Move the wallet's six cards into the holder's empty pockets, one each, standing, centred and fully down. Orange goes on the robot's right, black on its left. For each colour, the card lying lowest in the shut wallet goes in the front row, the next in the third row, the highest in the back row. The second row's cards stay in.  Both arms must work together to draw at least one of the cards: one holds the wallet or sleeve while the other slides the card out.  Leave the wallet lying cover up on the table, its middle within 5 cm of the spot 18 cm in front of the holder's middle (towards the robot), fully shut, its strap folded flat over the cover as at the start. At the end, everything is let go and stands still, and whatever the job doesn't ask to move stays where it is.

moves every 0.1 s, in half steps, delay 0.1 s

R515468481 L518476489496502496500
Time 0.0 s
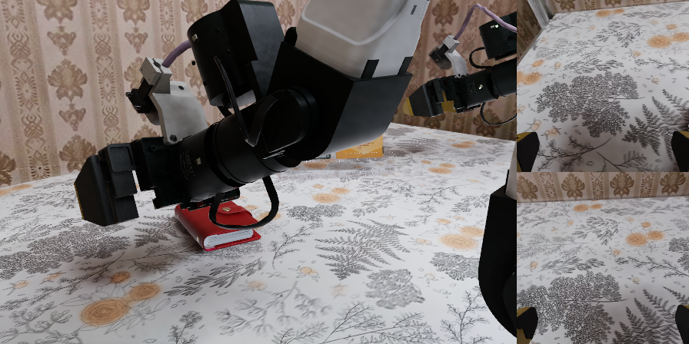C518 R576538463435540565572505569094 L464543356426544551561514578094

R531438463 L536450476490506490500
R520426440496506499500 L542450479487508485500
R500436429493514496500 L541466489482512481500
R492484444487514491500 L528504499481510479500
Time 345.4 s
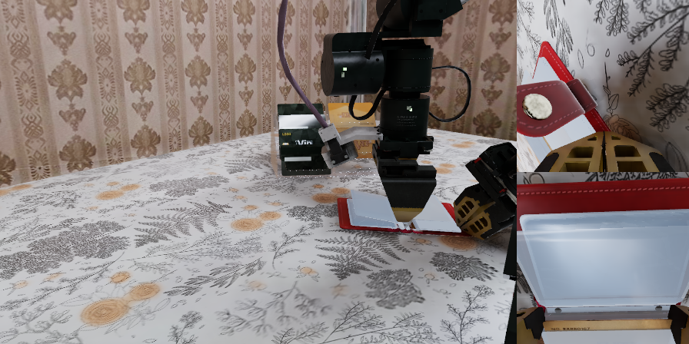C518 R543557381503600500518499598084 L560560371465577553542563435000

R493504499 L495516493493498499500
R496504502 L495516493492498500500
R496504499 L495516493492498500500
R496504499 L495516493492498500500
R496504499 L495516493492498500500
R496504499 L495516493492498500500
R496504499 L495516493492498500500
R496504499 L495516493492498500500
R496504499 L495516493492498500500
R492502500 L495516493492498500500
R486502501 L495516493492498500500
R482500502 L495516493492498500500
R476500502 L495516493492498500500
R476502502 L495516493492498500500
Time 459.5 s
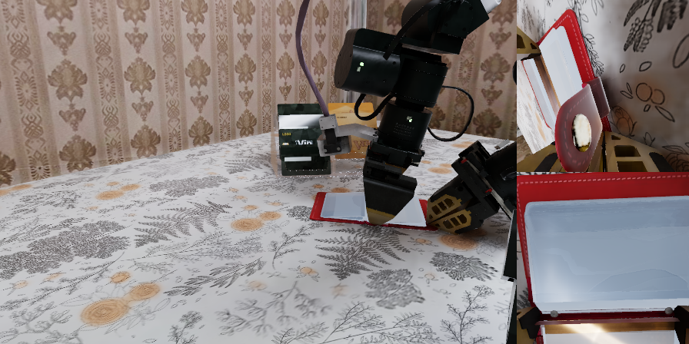C518 R537560385479598506527500596090 L552560375441569541555572458000

R506478500498500490500 L503512503
R511478500498500482500 L503512503
R513480498498498476500 L501512501
R517480497498498473500 L503512503
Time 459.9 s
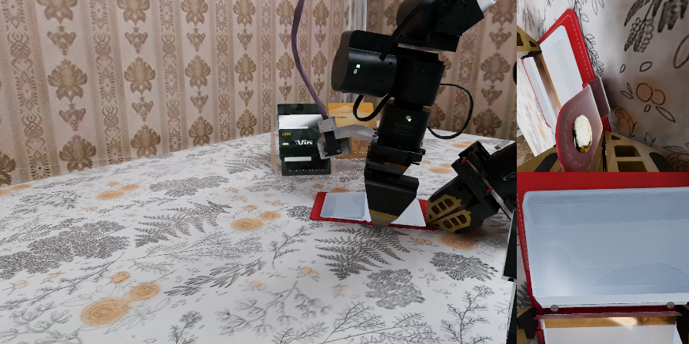C518 R538560385485599506527498596093 L552560375441569541555572458000

R523478496496498472500 L503512503
R527478495496498469500 L503512503
R524478495496498477500 L503512503
R518478498498498485500 L503512503
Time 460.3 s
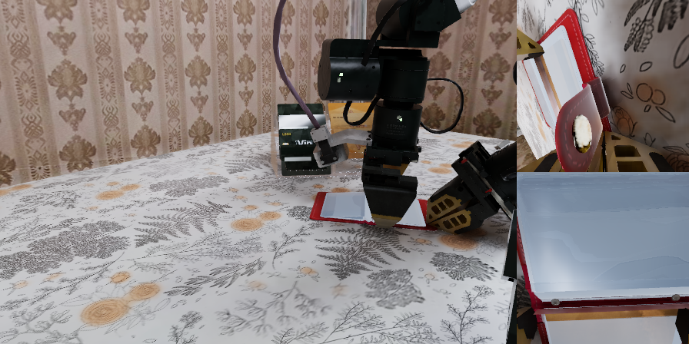C518 R540560384498600505526495596093 L552560375441569541555572458000

R514482499498498493500 L503512503
R507484501 L503512503
R503486500 L501512501
R501488499 L503512503
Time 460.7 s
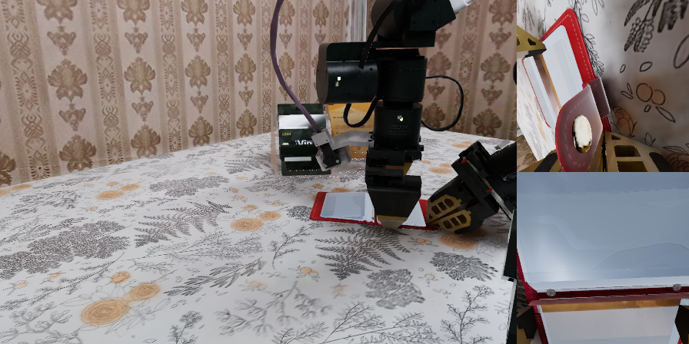C518 R541560384502600505526495596093 L552560375441569541555572458000

R503488500 L501512501
R501488501 L503512503
R501488501 L503512503
R503488500 L503512503
R501488501 L501512501
R501488501 L501512501
R501488501 L503512503
R500488500 L503512503
R497488500 L503512503
R494488500 L503512503
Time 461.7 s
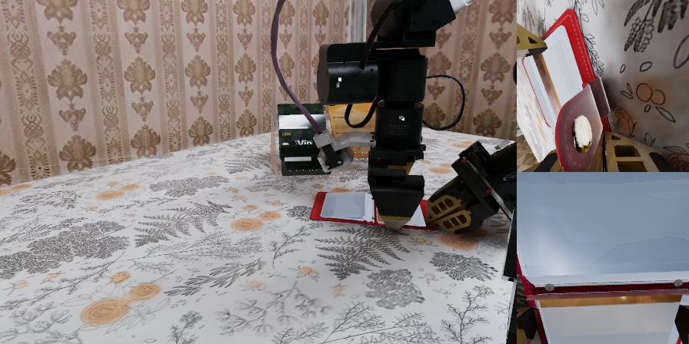C518 R542560384503600505525495597093 L552560375441569541555572458000

R493488502 L503512503
R493488502 L501512501
R492490500 L503512503
R492490500 L503512503
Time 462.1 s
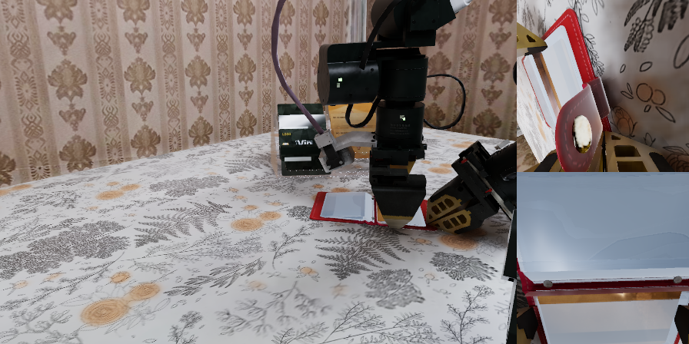C518 R543559384504600505525495597093 L552560375441569541555572458000

R492490500 L501512501
R492492500 L501512501
R494494500 L503512503
R497496500 L503512503
R497496500 L503512503
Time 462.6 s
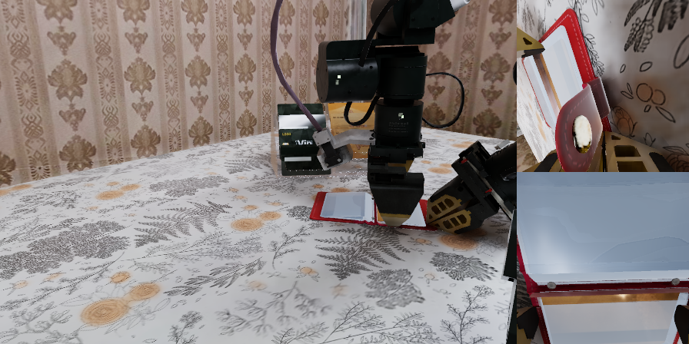C518 R542559384503600504525495597093 L552560375441569541555572458000

R497496500 L503512503
R497496500 L503512503
R497496500 L503512503
R497496500 L503512503
R497496500 L501512501
R497496500 L503512503
R499496501 L503512503
R497496503 L503512503
L503512503
L501512501
R500504500 L503512503
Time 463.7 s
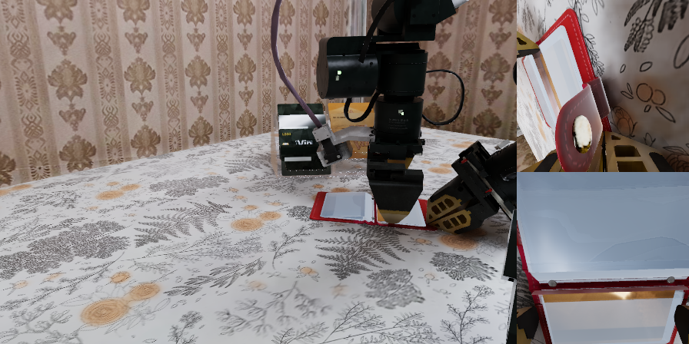C518 R542558384502600504525495597093 L552560375441569541555572458000

R500506500 L503512503
R500508500 L503512503
R500510500 L503512503
R501510501 L503512503
R503512500 L501512501
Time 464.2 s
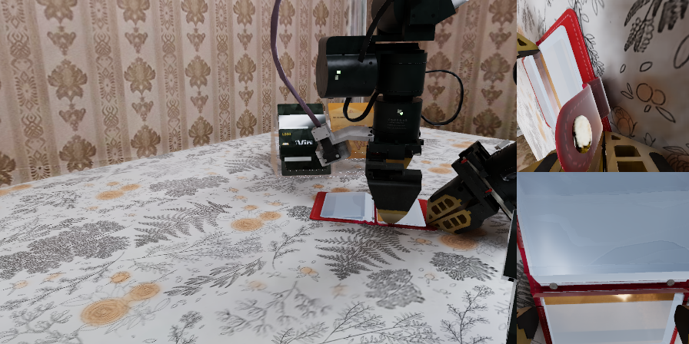C518 R541558384501600504526495597093 L552560375441569541555572458000

R504512501 L503512503
R506512500 L503512503
R507512501 L503512503
R507512501 L501512501
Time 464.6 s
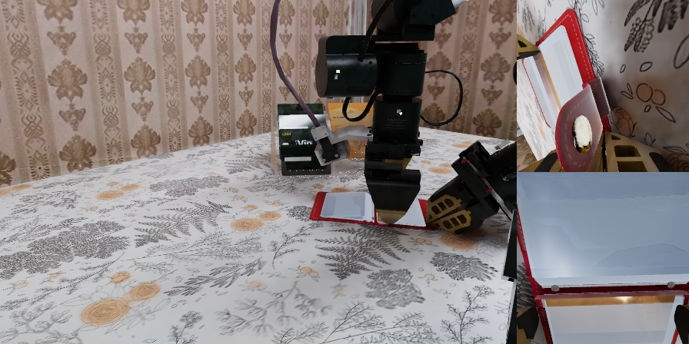C518 R541558384501600504526496597093 L552560375441569541555572458000

R507512501 L501512501
R507510501 L503512503
R507510501 L503512503
R506508500 L503512503
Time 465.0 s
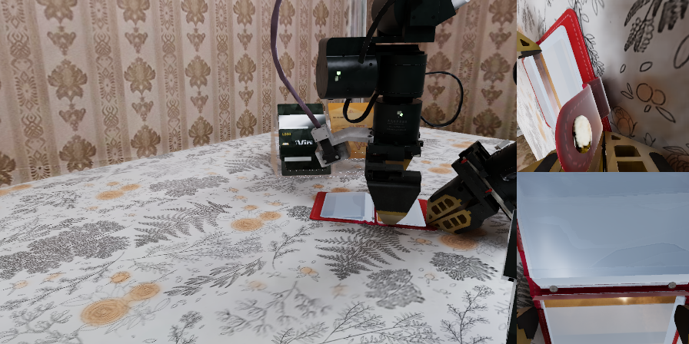C518 R541559384501600504526496597093 L552560375441569541555572458000

R504506501 L503512503
L503512503
L503512503
L501512501
L501512501
L503512503
L503512503
L501512501
L503512503
L503512503
L503512503
L503512503
R500504500 L503512503
R500506500 L503512503
R500508500 L503512503
R500508500 L501512501
R500508500 L501512501
R500508500 L503512503
R500508500 L503512503
R501508501 L503512503
R501508501 L501512501
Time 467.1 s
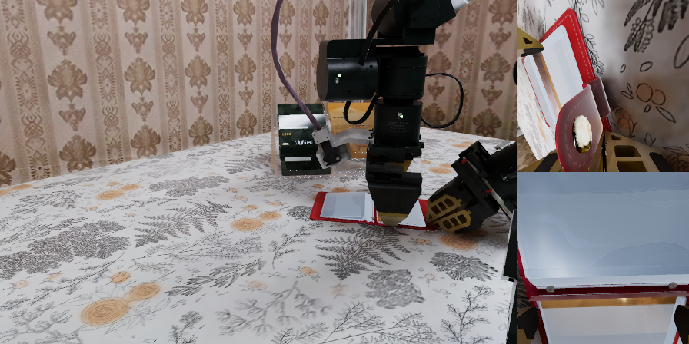C518 R541559384501600504525496597093 L552560375441569541555572458000

R503508500 L501512501
R503506500 L503512503
R503506500 L503512503
R503506500 L503512503
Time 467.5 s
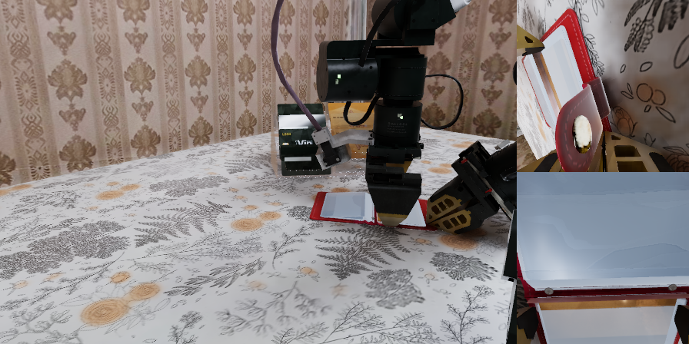C518 R541559384501600504526496597093 L552560375441569541555572458000

L503512503
L501512501
L501512501
L503512503
R501502501 L503512503
R502502504 L501512501
R502502504 L501512501
R503502506 L503512503
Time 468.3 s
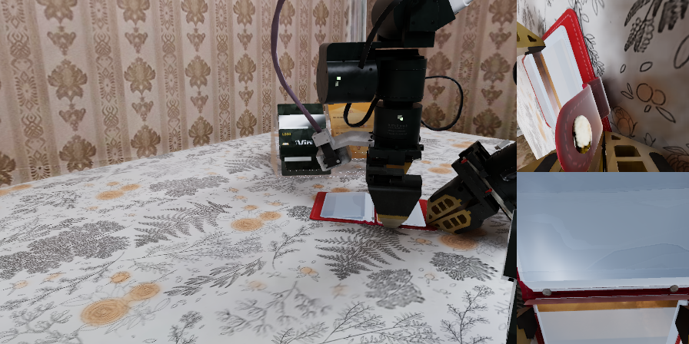C518 R542560384502600504525496597093 L552560375441569541555572458000

R503500506 L501512501
R503500506 L503512503
R503500506 L501512501
R503500506 L503512503
R503500506 L503512503
R503500506 L501512501
R503500506 L503512503
R503500506 L501512501
R503500506 L503512503
R503500506 L503512503
R503500506 L504512501
R503500506501500499495 L503512503
R503498506501500499495 L503512503
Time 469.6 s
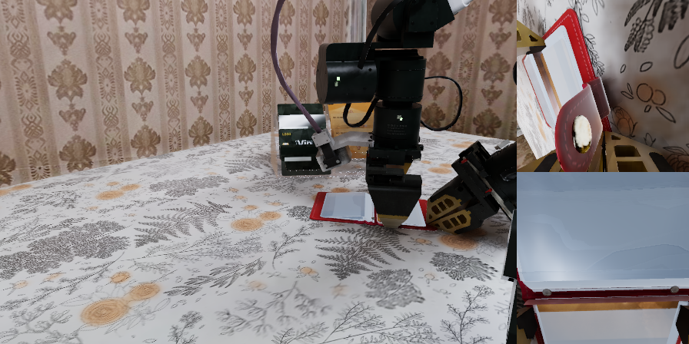C518 R542560384502600503525496597093 L552560375441569541555572458000

R503498506501500499495 L503512503
R505498507501502499495 L504512501
R505498507501502499495 L504512501
R505498507 L504512501
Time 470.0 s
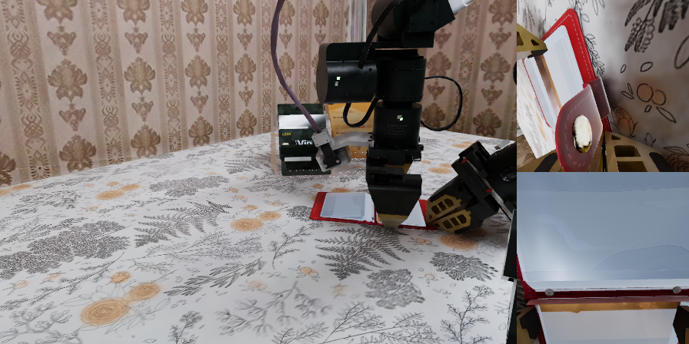C518 R541560384501600503525497597088 L552560375441569541555572458000

R503498508 L503512503
R505498510 L504512501
R505498510 L504512501
R505498510 L504512501
R505498510 L503512500
R506498508 L504512501
R506498508 L504512501
R506498508 L504512501
R505498507 L504512501
R505498507 L504512501
R505496507 L504512501
R505494507 L504512501
R505492507 L504512501
R505490507 L504512501
R503488508 L504512501
R503486508 L504512501
R503484508 L504512501
R503482508 L504512501
R500480508 L504512501
R499478510 L504512501
R499476510 L504512501
R496474507 L503512500496498496500
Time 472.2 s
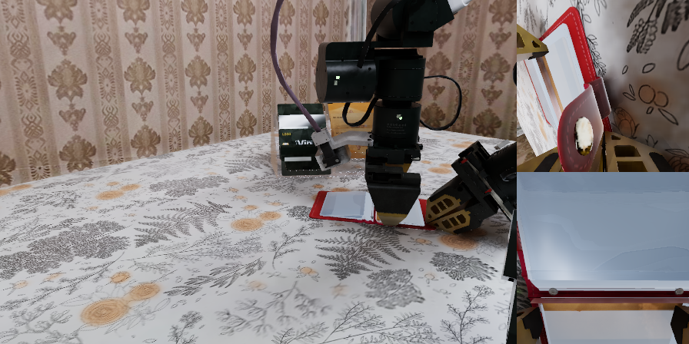C518 R541560385502600503526497597086 L551560375440568542554573459000

R494474500 L504512498494498495500
R493474496 L506512500495498493500
R490476496 L506512500495498493500
R490478496 L506512500497498494500
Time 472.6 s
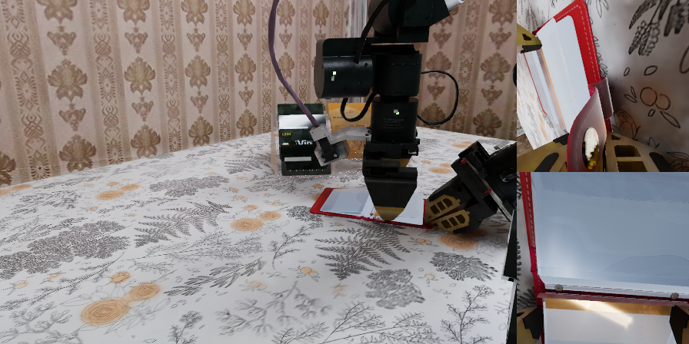C518 R541558386502600503527497596086 L551560375440568542554573459000

R490480496 L506510500497498494500
R487482496 L506510500497498494500
R487482496 L506512500494500495500
R487482496 L506512500494500495500
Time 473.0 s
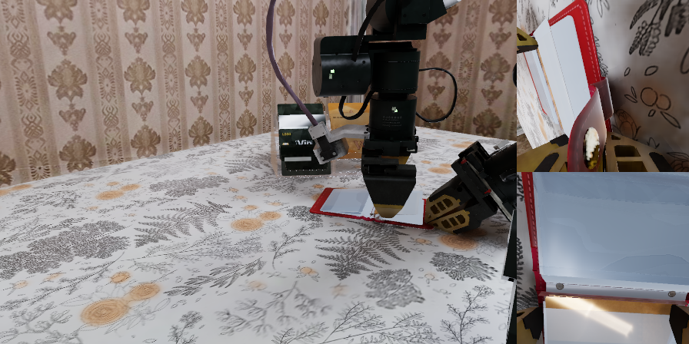C518 R541558386503600503527497596086 L551560375440568542555573460000

R487482496 L506512500494500495500
R487482496 L506512500494500495500
R487484496 L506510500494500495500
R487484496 L506510500496500496500
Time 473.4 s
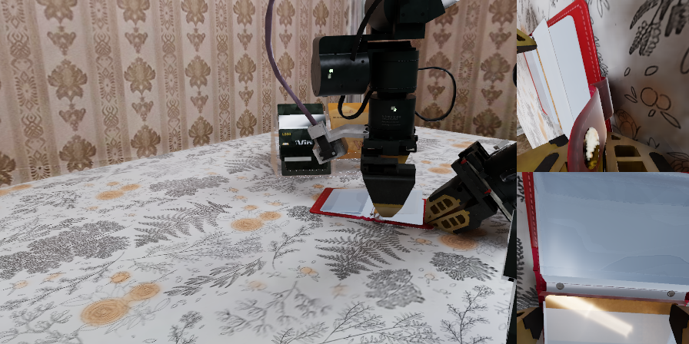C518 R541558386504600503527496596086 L551560375440568542555573460000

R490486496 L506510500496500496500
R491490495 L506510500496500496500
R497496492 L506512500494500495500
R497498492 L506512500494500495500
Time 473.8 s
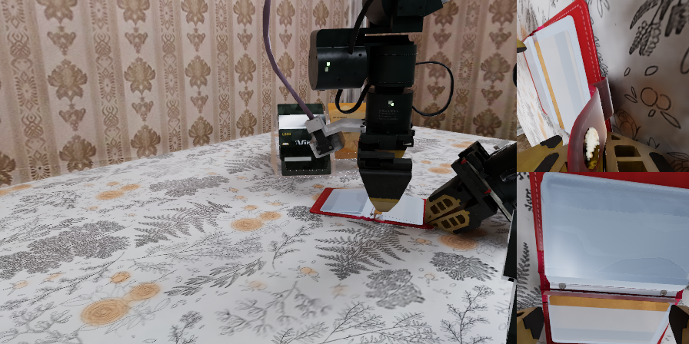C518 R540556387503600504527496596086 L551560375440568542555573460000

R498500493 L506512500494500495500
R498500496 L506512500494500495500
R498500496 L506510500494500495500
L506510500494500495500
R497502500499504501500 L506510500496500496500
R497502503496510502500 L506510500496500496500
R497504503496514502506 L506510500496500496500
R496504502493518502506 L506512500494500495500
R496506502492522503507 L506512500494500495500
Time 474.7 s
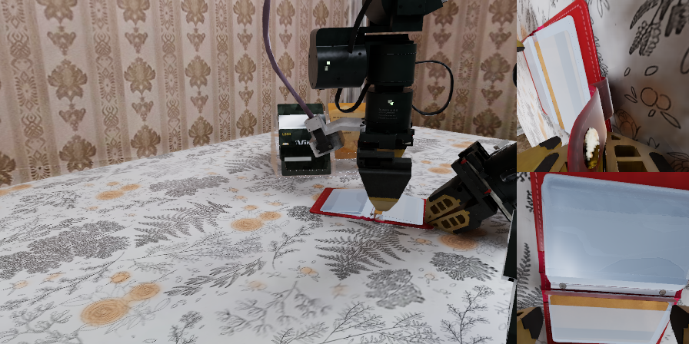C518 R540555387503600504527495596089 L551560375440568542555573460000

R494506503492524503500 L506512500494500495500
R494508503492522503500 L506512500494500495500
R496510499492516503500 L506512500494500495500
R496512496492512503500 L506510500496500496500
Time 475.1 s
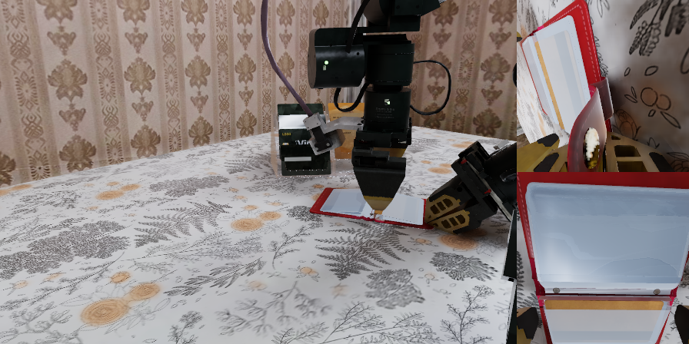C518 R539556388503600503534496594093 L551560375440568542555573460000

R497514494493510502500 L506510500496500496500
R497514494493508502500 L506510500496500496500
R498514496494508503500 L506512500494500495500
R498512496494508503500 L506512500494500495500
R498512496494508500500 L506512500494500495500
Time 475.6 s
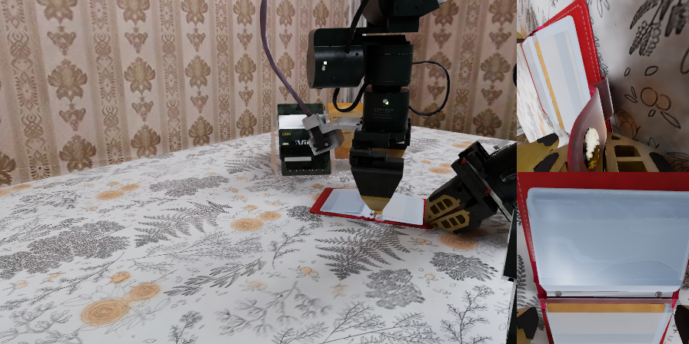C518 R539556388502600503535497594093 L551560375440568542555573460000

R501512496494508500500 L506512500494500495500
R503512497494508500500 L506510500494500495500
R501510499497506500500 L506510500494500495500
L506510500496500496500
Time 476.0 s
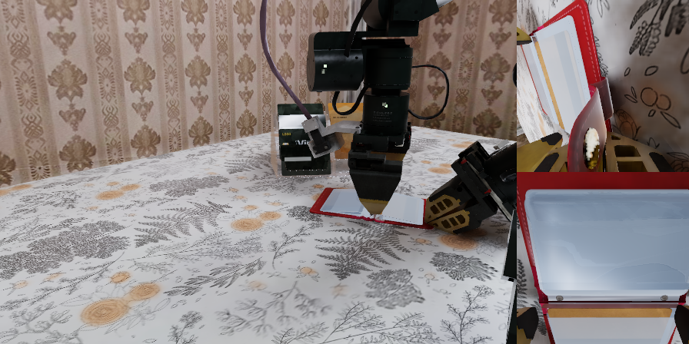C518 R539557387502600501537499593093 L551560375440568542555573460000

R497498500 L506510500496500496500
L506510500496500496500
L506512500494500495500
L506512500494500495500
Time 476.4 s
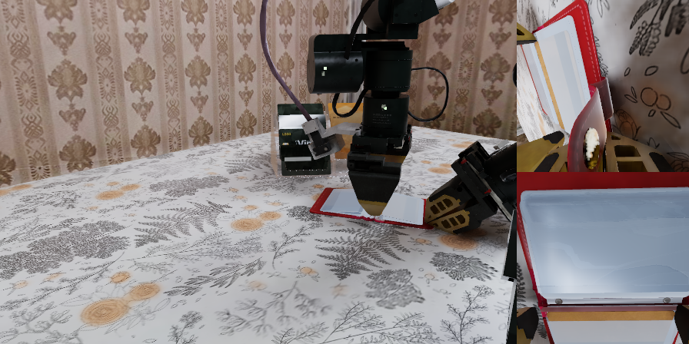C518 R539558387501600500539499592093 L551560375440568542555573460000

L506512500494500495500
L506510500494500495500
R503498503 L506510500494500495500
R503498506 L506510500496500496500
R503498506 L506510500496500496500
R502496504 L506510500494500495500
R500496503 L506512500494500495500
R500496503 L506512500494500495500
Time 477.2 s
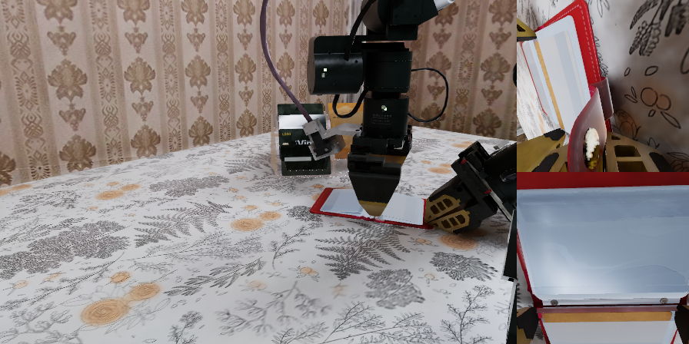C518 R539558388502600500539499592093 L551560375440568542555573460000

R500496503 L506510500494500495500
R499494501 L506510500494500495500
R499494501 L506510500496500496500
R497494500 L506510500496500496500
R497494500 L506510500496500496500
R497494500 L506512500494500495500
R497494500 L506512500494500495500
R497494500 L506512500494500495500
R499494499 L506512500494500495500
R499494499 L506512500494500495500
R497494500 L506510500494500495500
R497494500 L506510500496500496500
R499494499 L506510500496500496500
R499494499 L506510500496500496500
R497494500 L506512500494500495500
R497494500 L506512500494500495500
R497496500 L506512500494500495500
R499494499 L506512500494500495500
R499494499 L506510500494500495500
R497496500 L506510500494500495500
R500496500 L506510500496500496500
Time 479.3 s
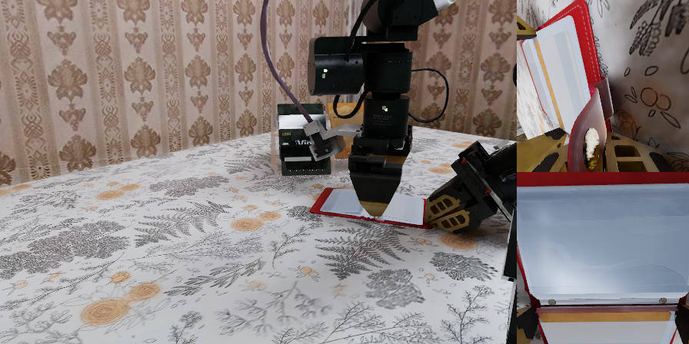C518 R539558388502600500539499592093 L551560375440568542555573460000

L506510500496500496500
L506510500496500496500
L506512500494500495500
L506512500494500495500
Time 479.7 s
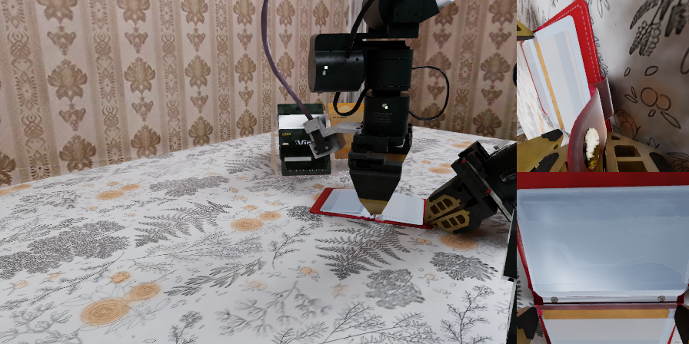C518 R539557388502600500539499592093 L551560375440568542555573460000

L506512500494500495500
L506512500494500495500
R497502500 L506510500494500495500
R494502503 L506510500494500495500
R494502503 L506510500496500496500
R494502503 L506510500496500496500
R494506503 L506510500496500496500
R494508503 L506512500494500495500
R496510502 L506512500494500495500
R496512502 L506512500494500495500
R496516502 L506512500494500495500
R497518500 L506512500494500495500
R496518502 L506510500494500495500
R497518500 L506510500496500496500
R499518501 L506510500496500496500
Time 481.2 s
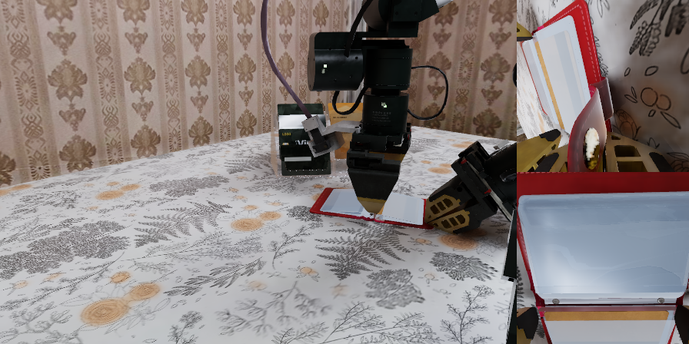C518 R539557388501600500539500592093 L551560375440568542555573460000

R500518500 L506510500496500496500
R500518500 L506512500494500495500
R500518500 L506512500494500495500
R501518501 L506512500494500495500
R503518500 L506512500494500495500
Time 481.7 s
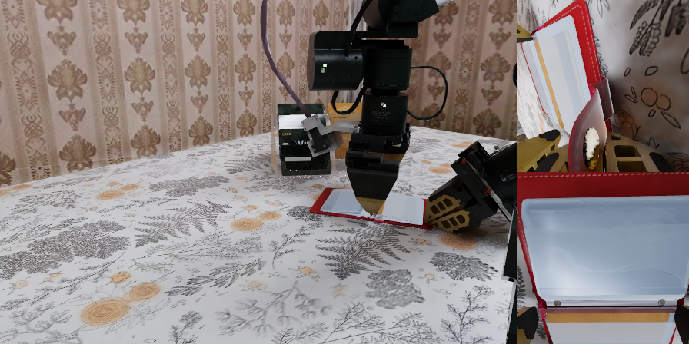C518 R538557388500600500539500592093 L551560375440568542555573460000

R503516500 L506510500494500495500
R504512501 L506510500494500495500
R501506501 L506510500496500496500
L506510500496500496500
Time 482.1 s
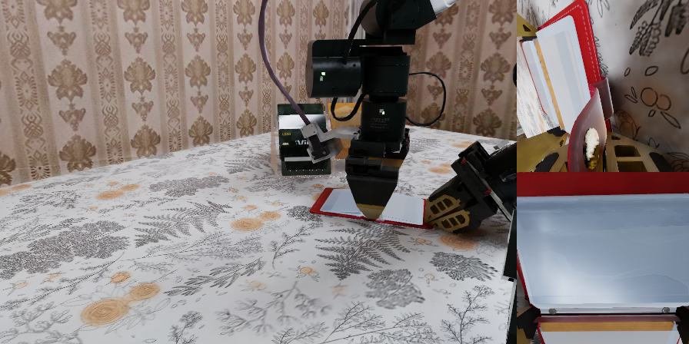C518 R538559388501600500539499592093 L551560375440568542555573460000

L506510500496500496500
L506512500494500495500
R500500500500500500495 L506512500494500495500
R500500500500500500495 L506512500494500495500
R500500500500500500495 L506512500494500495500
L506512500494500495500
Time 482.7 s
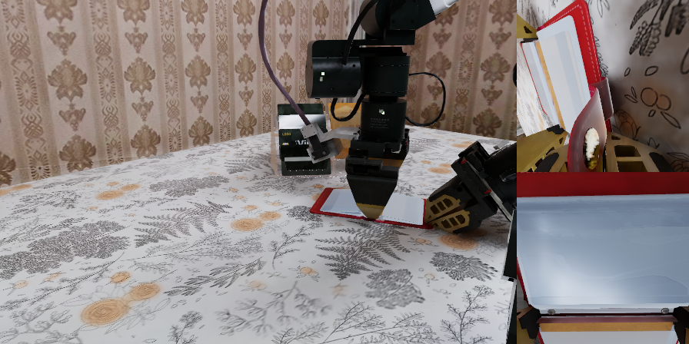C518 R538559388501600500539499592089 L551560375440568542555573460000

L506510500494500495500
L506510500496500496500
R500500500500500500495 L506510500496500496500
R500500500500500500495 L506510500496500496500
R500500500500500500495 L506512500494500495500
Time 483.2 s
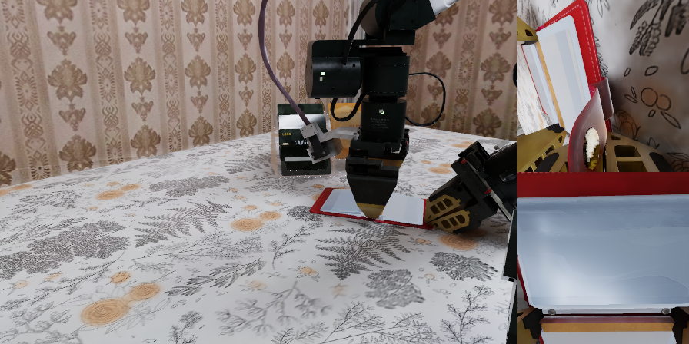C518 R538559388501600500539499592086 L551560375440568542555573460000

R500500500500500500495 L506512500494500495500
R500500500500500500495 L506512500494500495500
R500500500500500500495 L506512500494500495500
R500500500500500500508 L506510500494500495500
